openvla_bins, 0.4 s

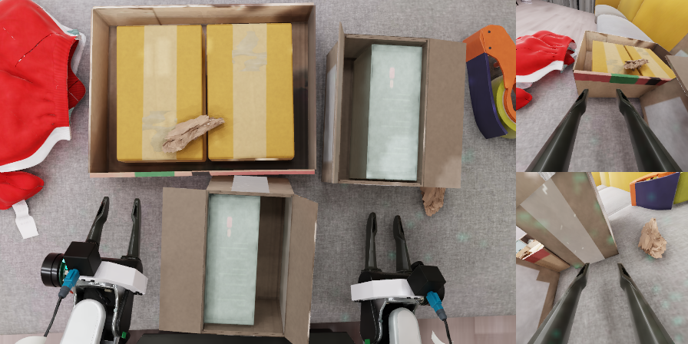R 181 72 812, -1 -95 32, 90 13 42, 38. L -184 46 764, 11 -91 39, 98 5 -17, 38. Camera 846, 2 -2 -100

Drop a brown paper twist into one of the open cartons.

128 128 128 128 128 128 255 139 102 109 78 81 196 255
